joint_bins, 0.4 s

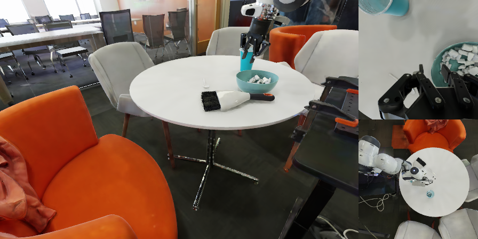R joints -37 27 12 -135 -27 173 -77, 522 -186 123, 22 -6 -97, -95 23 -22, 43. Camera 186 618 359, 59 -58 -56, -73 -68 -6

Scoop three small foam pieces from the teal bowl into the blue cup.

157 142 98 122 115 158 135 125
